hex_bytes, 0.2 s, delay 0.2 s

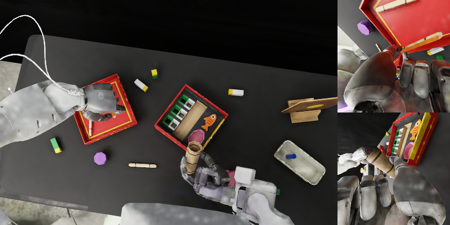R 73 879 39, -40 20 90, 90 29 33, 37, tips -51 -72 197, -49 -119 198, -26 -77 96, -8 -80 90, 10 -87 79. L -179 942 174, 7 99 -11, 83 0 56, 9, tips -42 87 189, -42 103 189, -25 79 99, -6 81 93, 14 87 84. Camera 1030, 0 98 19, 100 0 0

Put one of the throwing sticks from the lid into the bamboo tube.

800800800800800800FFF8008008008008008008008008008008008008008008007EB80577F800800800FFF800800800800800800800800800800800800800800800
